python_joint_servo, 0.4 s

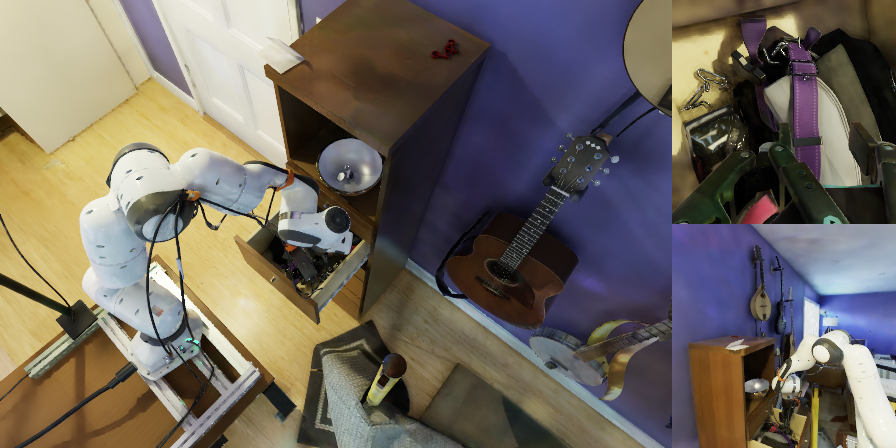R joints 14 19 -33 -135 37 134 -38, 446 -111 59, -5 31 -95, 18 94 30, 46. Camera 108 -554 1327, 33 31 -89, 69 -72 0
arm.servo_j([0.249, 0.325, -0.584, -2.354, 0.654, 2.341, -0.662])
arm.gripper.move(0.046)

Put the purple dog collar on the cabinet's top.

arm.servo_j([0.240, 0.350, -0.575, -2.335, 0.678, 2.347, -0.679])
